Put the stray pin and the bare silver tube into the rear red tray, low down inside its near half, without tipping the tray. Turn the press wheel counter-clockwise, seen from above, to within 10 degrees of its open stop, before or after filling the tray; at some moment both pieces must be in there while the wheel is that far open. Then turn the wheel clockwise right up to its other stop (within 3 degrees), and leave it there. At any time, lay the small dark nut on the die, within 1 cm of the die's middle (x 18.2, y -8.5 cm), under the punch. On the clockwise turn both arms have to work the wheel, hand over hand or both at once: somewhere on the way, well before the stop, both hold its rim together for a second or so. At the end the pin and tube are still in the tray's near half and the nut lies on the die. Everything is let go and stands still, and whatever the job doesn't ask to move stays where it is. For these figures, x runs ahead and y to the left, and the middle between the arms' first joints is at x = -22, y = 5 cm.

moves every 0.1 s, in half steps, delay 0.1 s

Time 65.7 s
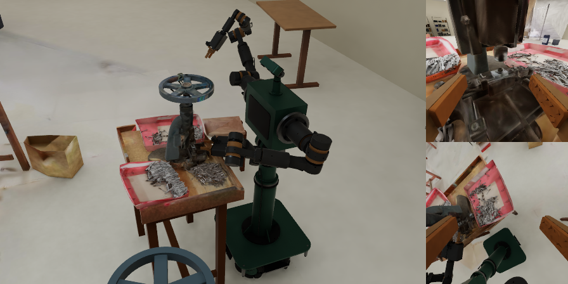C534 R494705767445581481521536591072e552690841 L489785660405511529529500596055e525731586

L518490485500506500500
L517490487500506500500
L519490488500508500500
L515490486499506502500
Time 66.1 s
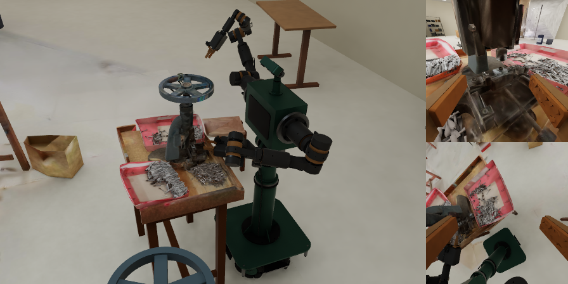C534 R494705767445581481521536591072e552690841 L493783657407511534534500594055e525728582

L515492488501506503500
L514494490
L512494491500504500500
L510494495
